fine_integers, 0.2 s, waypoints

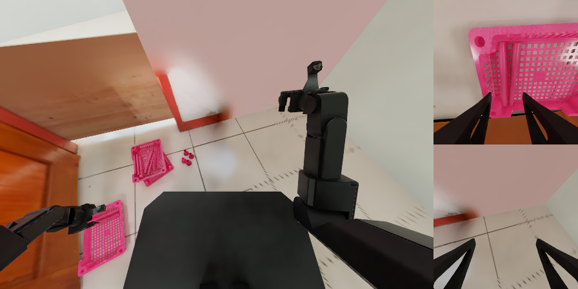R 607 -273 456, 83 -9 -55, -2 -99 14, 99. L 207 621 65, 0 0 -100, -92 -40 0, 50. Base. Camera 220 25 770, 50 0 -87, 0 -100 0
60725,-27348,45644,26557,743,14208,9936,20731,62115,6516,-26288,17163,-61,5031,0,0,0

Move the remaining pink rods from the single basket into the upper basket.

60724,-27349,45647,26541,733,14205,9936,20465,62206,5902,-26271,17208,-55,5108,0,0,-1
